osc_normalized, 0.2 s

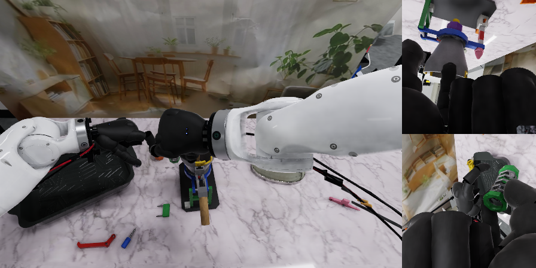R 391 45 334, 23 16 -96, -36 -90 -24, 22, tips -16 -132 185, -1 -165 193, -24 -135 99, -2 -129 88, 10 -129 84. L 458 143 222, -41 -58 -70, 80 -60 3, 34, tips -18 134 199, -4 172 191, -23 135 90, -9 132 79, 7 126 76. Camera 96 -11 705, 68 0 -73, 0 -100 1

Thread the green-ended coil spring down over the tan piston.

[0.093, -0.070, -0.032, -0.036, 0.099, -0.197, 0.93, 0.000, 0.000, 0.000, 0.000, 0.000, 0.000, 0.000, 0.000, 0.000, 0.000, 0.000, 0.000, 0.000, 0.000, 0.000, 0.000, 0.000, 0.000, 0.000, 0.000, 0.000, 0.18, 0.000, 0.000, 0.000, 0.000, 0.000, 0.000, 0.000, 0.000, 0.000, 0.000, 0.000, 0.000, 0.000, 0.000, 0.000]
